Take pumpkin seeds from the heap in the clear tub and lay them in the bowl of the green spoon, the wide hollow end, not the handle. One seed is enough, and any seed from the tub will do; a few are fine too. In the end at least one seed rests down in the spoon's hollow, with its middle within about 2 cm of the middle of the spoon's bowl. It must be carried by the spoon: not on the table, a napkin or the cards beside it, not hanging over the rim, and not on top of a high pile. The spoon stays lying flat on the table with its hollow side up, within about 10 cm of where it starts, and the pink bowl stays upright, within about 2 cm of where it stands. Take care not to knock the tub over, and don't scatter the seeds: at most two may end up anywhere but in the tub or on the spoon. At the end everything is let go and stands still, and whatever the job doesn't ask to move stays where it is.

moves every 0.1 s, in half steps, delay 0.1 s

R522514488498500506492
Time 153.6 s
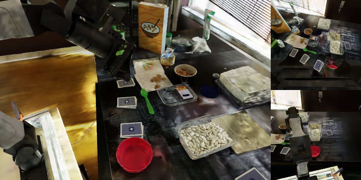C540 R490577360563568537552498414073

R547530476497500510492
R546532478497500512500
R553544476496496513493
R552544480495492515487
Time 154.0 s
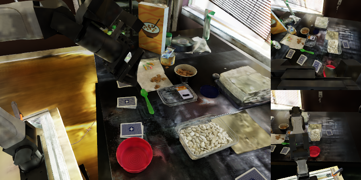C540 R497581355561572533548499412057

R563544479495492515500
R549536483497494512505
R544540484496492513487
R547544481497492516487
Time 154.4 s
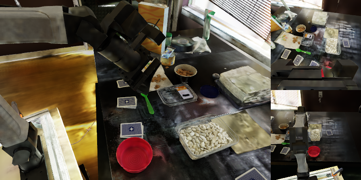C540 R505587351557576532549501413044

R561550476497492518500
R542546477495494515505
R533554479494492519487
R535552481496492520487
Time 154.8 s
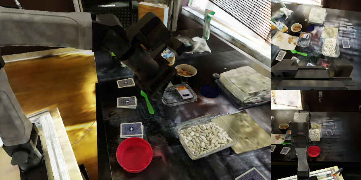C540 R515592347552579531548502412033

R552558478496494522500
R537552480496496520505
R532560476496496522491
R531560480495494524492
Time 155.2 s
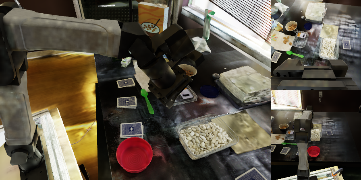C540 R524598344547583530549504413024

R547566481495494524500
R530558482496496520500
R524564482496496522500
R516562488497496524500
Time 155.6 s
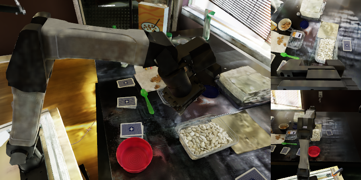C540 R533605342542586529549505413023

R529558492498494522500
R522560490498496520500
R501552490498496520500
R493546494498496520500
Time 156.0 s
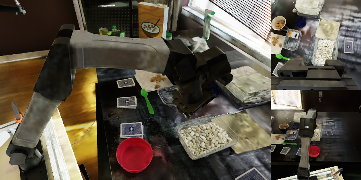C540 R540610341538588528549506413023

R495542496497496518500
R500540500498498514500
R496544499497498516500
R494546500497498516500
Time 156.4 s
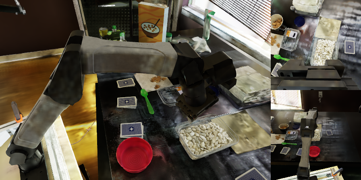C540 R542612341535589528549507413023

R496544499497498516500
R494544498497498516500
R494540498498498514500
R490536499498498514500
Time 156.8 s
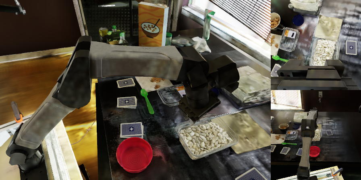C540 R544615341534590527549508413023

R486532498498498514500
R486530498498498512500
R484530497498498512500
R484530499498498512500
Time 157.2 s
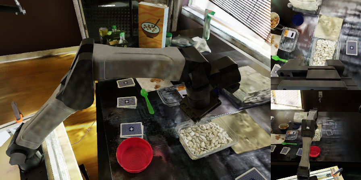C540 R544615341533590527549508413023

R484530499498498512500
R486528498499498510500
R490520499500498506500
R494508500
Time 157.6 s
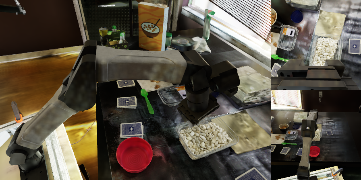C540 R543618341529592527549510413023

hold
hold
hold
R502496501
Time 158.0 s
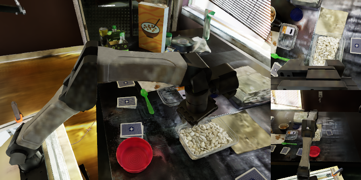C540 R542620341527592527549511414023

R504494499
R506492500
R506492500
R504492499
R504492499
R504492499
R502494499
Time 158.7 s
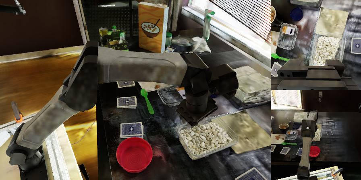C540 R542620341528592527550511414023

R501494498
R501494498
R500494500
R500494500
R500494500
R516502501499500498500
R532508499501500496500
R532508499
R530530498501500498500
R516554496
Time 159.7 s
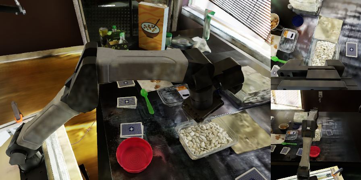C540 R547615341534590528550508414023

R517562499500498506500
R521558500
R516544501
R515536500
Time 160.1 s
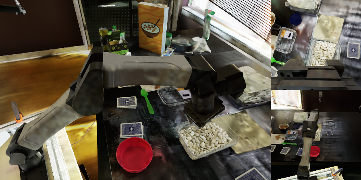C540 R549620341533590528550509414023

R510536501500500500500
R512542502
R510548501
R506540500
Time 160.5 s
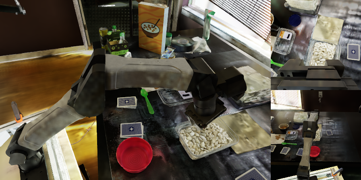C540 R550622341534589529550508414023

R504538499
R500540500
R498540499
R496538499500500506500
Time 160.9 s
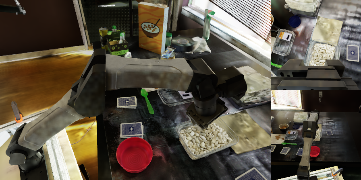C540 R551622341536589529551508414023

R494530498
R496516499
hold
R503494503
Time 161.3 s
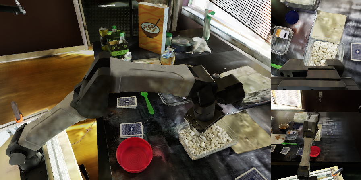C540 R550627340533590529550509414023

R501496502
R499496502
hold
hold
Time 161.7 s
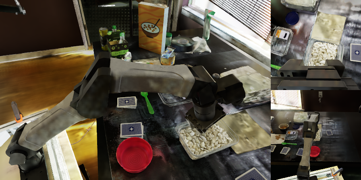C540 R551627341533590529550509414023

hold
R499496502
R500494500
R500494500
R499494502
R500494500
R500494500
R500494500
R500494500
R500494500
R500494500
R500496500
R500496500
R500502500
R498508501499500502500
R498508499
R498514499
R496520499499500504500
R496518501
R496524499
R494530498500500506500
R494530498500500506500
R496532501500500506500
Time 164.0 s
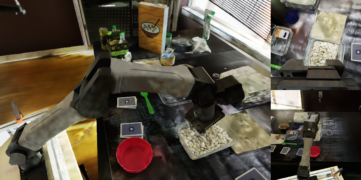C540 R550628341533590529550509414023

R494538500500500508500
R494538498498500508500
R494544498497500510500
R492550498499500510500
R492548498499500510500
R492546498497500510500
R492546498497500510500
